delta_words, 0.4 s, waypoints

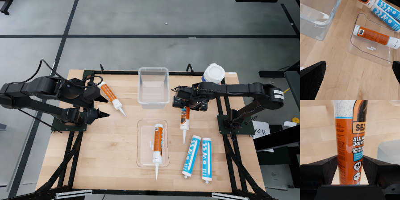R 205 817 312, -12 99 9, -99 -13 10, 46. L -201 640 242, 71 71 -4, 25 -30 -92, 79. Camera 920, 0 92 40, 100 0 0

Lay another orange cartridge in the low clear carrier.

R left 101 up 70 near 52 tipaway 6 cw 3 tipleft 6 close 21 L right 0 tipaway 0 open 1
